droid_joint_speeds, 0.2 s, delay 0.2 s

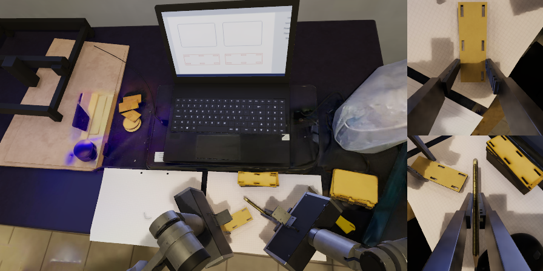R joints 135 -102 -102 -55 25 72 -43, 513 3 40, 33 52 -79, 85 -53 0, 7. L joints -114 -106 126 -82 -6 96 15, 472 110 24, 15 -21 -97, -83 -57 0, 35. Camera 378 28 809, 39 20 -90, 14 -98 -15

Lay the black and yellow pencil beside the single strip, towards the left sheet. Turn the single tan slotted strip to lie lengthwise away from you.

[0.03, 0.00, 0.02, -0.14, -0.01, 0.16, 0.06, 0.99, 0.08, -0.18, 0.01, 0.02, 0.33, 0.01, -0.53, 0.67]
